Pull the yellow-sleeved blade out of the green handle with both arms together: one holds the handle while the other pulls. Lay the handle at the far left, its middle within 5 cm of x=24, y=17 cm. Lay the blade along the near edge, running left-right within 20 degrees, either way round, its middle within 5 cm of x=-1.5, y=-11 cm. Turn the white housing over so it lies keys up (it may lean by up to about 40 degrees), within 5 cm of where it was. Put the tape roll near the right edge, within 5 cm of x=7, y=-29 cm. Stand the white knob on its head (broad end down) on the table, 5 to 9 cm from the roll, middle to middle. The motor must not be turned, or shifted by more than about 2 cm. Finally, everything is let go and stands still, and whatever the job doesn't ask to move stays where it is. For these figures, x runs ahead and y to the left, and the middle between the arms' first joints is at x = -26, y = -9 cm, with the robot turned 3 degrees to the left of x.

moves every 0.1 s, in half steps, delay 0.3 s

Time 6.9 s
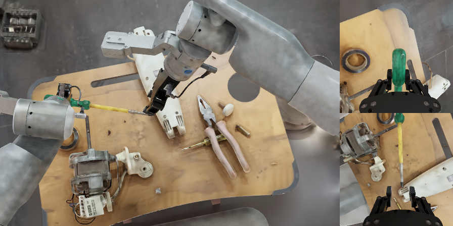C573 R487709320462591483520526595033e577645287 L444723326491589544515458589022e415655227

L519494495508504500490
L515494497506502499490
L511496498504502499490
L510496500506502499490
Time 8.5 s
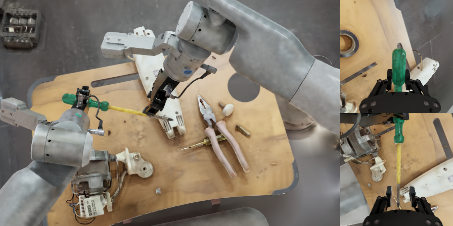C573 R487709320462591483519526595033e577644288 L453719325495583556518446582022e415657222

R485518491498500500495
R482528488498500500495
R482534486500500500494
R482538486
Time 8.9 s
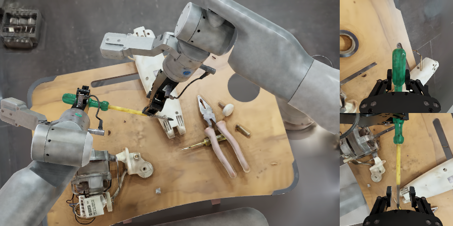C573 R486710320462591483520526595031e576645287 L453719325495583556518446582022e415657222

R482536488
R483532491
R489522492
R493516495
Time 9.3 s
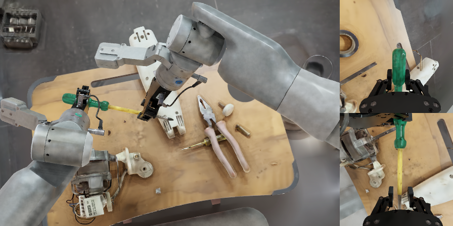C573 R483717318462591484520525595026e573647286 L453719325495583556518446582022e415657222

R494508497500500500475
R496504497500500500475e501494506
R498502498498500500486e503494507
R500500500500500500494
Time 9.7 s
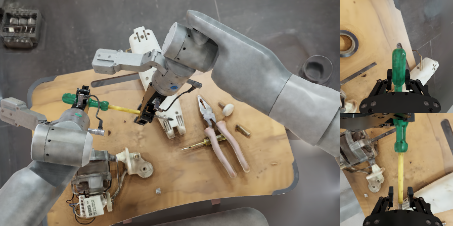C573 R481721317462591484520525595015e571648285 L453719326495583556518446582022e415657222

R500500500500500500494
R500500498500500500494
R505500497
R511500496
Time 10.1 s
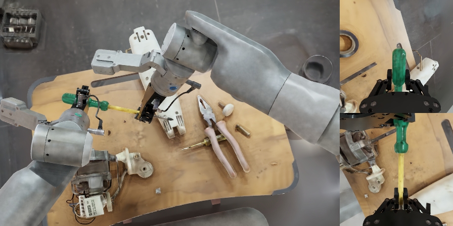C573 R481721317462591484520525595007e571648285 L452719326495583556518446582022e415657222

R522502494
R530504491
R527506495 L492502500
R527508495 L487500502
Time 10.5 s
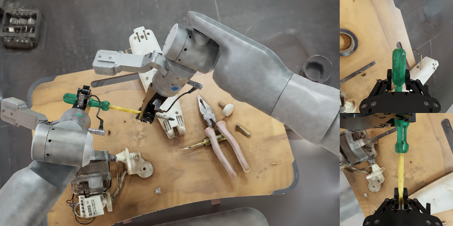C573 R482720317461591484519525595007e573648285 L454719325496583556518446582022e415657222

R529508497 L484500501
R533510498 L481500503
R523506496 L492502500
R511500494e515492505 L504502499
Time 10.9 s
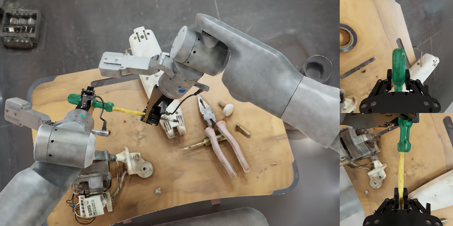C573 R486720316461591483519526595007e577649284 L454719325495583556518445582022e416657222

R511502496e515490507 L504500499
R516502503 L504500499
R510500502 L504500499
hold
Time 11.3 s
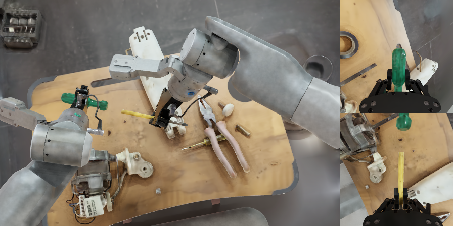C573 R490721315462591483520526594007e580648284 L452719326494583556517446582022e415657222

hold
hold
hold
R505502495 L498502502498504502490
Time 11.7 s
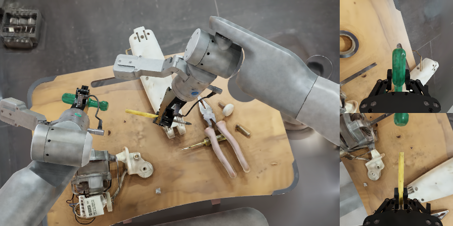C573 R491721315462591483520526595007e582648284 L452719325495583556518446582022e415657222

R510504488502496500494 L493506505495508503490
R521508473504492499494 L480512510490516508490
R531512463509490498494 L471514513486522512490
R537518456509490498494 L464514518483524513490
R539520452509490498494 L463514522483526513490
R542518451509488498494 L463514522481526513490
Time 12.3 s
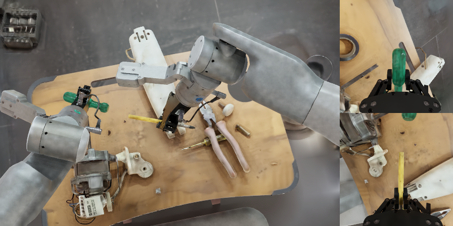C573 R494722311463592485515522596007e587649283 L451721326498587550530453583022e414655226

R540516450509488498494 L465514522481526513490
R539518452509488498494 L467514522483526513490
R538520450509488498494e544494484 L468514520483526513490
R534524449509488498494e538494483 L472518519481528513490
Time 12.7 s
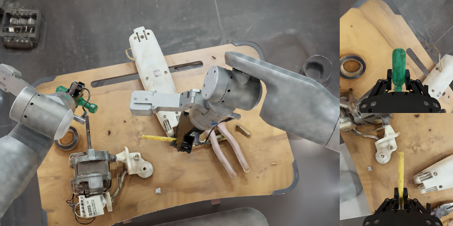C573 R502725302465593489508515599007e596650278 L445725330499593538551468580022e414651234

R530526451509488498494 L474520520481528513490
R524530450509488498494 L476524518483526513490
R520534447509488498494 L479526514483526513490
R517534450509490498494 L484530511484524511490
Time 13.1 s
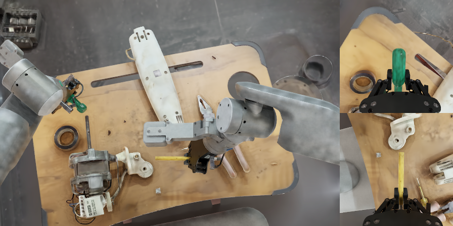C573 R509730292467594493499508600007e603650274 L440729332497597525570484570022e417648243

R516532456506492499494 L488528510488518510490
R511520472502494498494 L491516506493510505490
R507520485 L495518503495504503490
R503522493502498500494 L493524503497502504490
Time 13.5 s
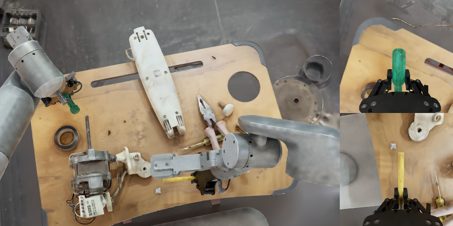C573 R512735284469595496493501600007e606651270 L437735334494599516581496559022e422646251

R501522492 L498524500
R501520494 L496518499
R500516498 L496516499
R498514498 L496516499
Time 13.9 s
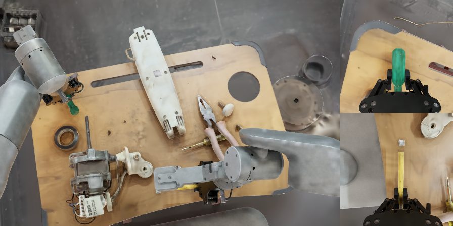C573 R514740281469595497490500600007e607652268 L436739335492599513583500555022e426645255

R498514500 L496518499
R498510500e495498507 L496512497
R500510500 L498510498
R499510504 L496512497
